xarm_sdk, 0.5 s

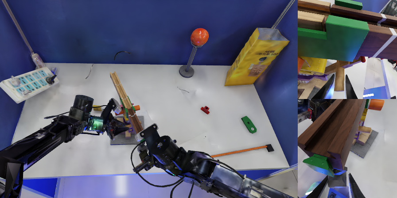R 222 -44 180, 50 45 -74, 57 -82 -12, 26. L 329 20 138, 9 -89 -44, -83 -31 46, 13. Camera -2 9 853, 54 -10 -84, -6 -99 8
right.set_servo_cartesian([222.0, -43.8, 180.3, -170.9, -41.7, 28.6])
right.set_gripper_position(250)
left.set_servo_cartesian([329.1, 20.4, 137.8, 133.9, -50.6, -31.2])
left.set_gripper_position(122)

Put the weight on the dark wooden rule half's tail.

right.set_servo_cartesian([226.1, -39.7, 173.3, -171.0, -42.3, 29.5])
right.set_gripper_position(149)
left.set_servo_cartesian([328.9, 20.7, 137.9, 133.9, -50.5, -31.1])
left.set_gripper_position(0)
